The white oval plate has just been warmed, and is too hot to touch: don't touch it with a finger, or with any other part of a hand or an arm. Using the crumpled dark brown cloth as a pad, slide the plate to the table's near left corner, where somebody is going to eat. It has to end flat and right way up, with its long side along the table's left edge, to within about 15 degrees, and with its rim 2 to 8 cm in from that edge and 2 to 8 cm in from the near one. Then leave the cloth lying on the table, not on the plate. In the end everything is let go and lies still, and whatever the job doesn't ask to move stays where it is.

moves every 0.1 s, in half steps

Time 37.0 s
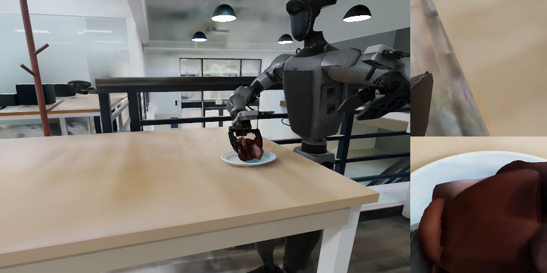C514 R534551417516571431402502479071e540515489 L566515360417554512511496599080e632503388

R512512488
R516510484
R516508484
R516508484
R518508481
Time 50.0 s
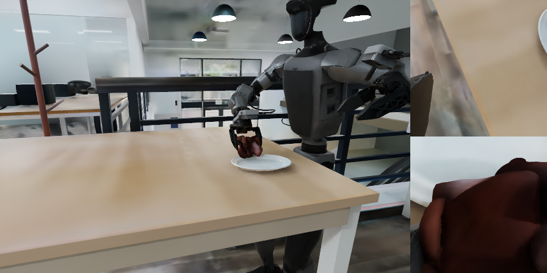C514 R535551423513575435402500480071e541514493 L566515360417554512511496599080e632503388

R517508492
R513510492
R513508494
R513508494
R511508494504496497500
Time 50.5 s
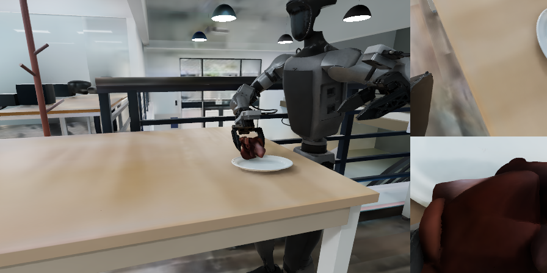C514 R537551421514575435402501480071e541515491 L566515360417554512511496599080e632503388

R511508494
R511508494
R511508494
R513508494
R513508492
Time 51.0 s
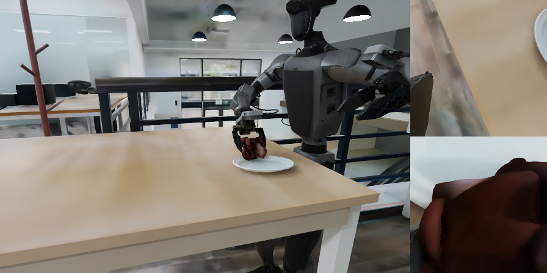C514 R537551419515575435402502479071e541515490 L566515360417554512511496599080e632503388

R511508492
R511508494502496500500
R510508497
R508508499
R508508501
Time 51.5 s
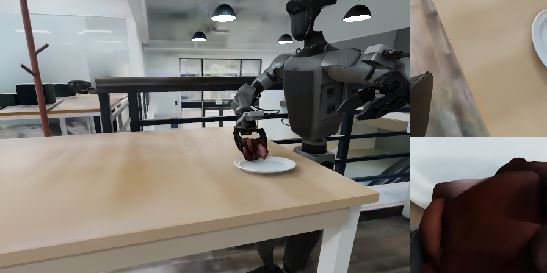C514 R538551418516575435402501478071e541515488 L566515360417554512511496599080e632503388

R508508503
R508508503
R508508503
R508506503
R506506501
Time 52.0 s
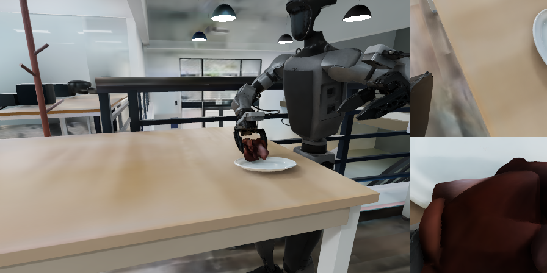C514 R538552418516575436403501477071e541515488 L566515360417554512511496599080e632503388

R504504501
R502502502
hold
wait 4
R494490501
R488480502500498500500
